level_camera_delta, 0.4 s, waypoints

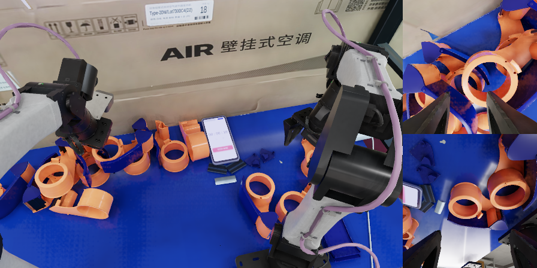R 226 571 378, -25 96 -15, 58 3 -81, 66. L -260 574 423, -11 92 38, 96 20 -19, 34. Camera 733, 0 80 60, 100 0 0

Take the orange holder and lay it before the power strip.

R500500500 L485545513498497503501
